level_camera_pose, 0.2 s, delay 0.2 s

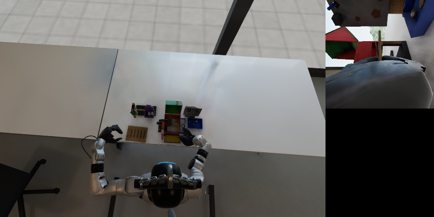R 140 1065 314, -48 1 88, 0 100 -1, 4, tips -28 78 130, -26 86 123, -56 38 53. L -243 953 240, 87 49 0, -1 1 100, 22, tips 29 68 127, 29 96 124, 58 42 50. Camera 1137, 0 92 40, 100 0 0
R535766329452501588500600499004t500500500i500500500m500500500 L439738310587549500499501600022t500500500i500500500m500500500

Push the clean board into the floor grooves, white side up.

R532766329453500588499600499000 L439738310587549501499501600027
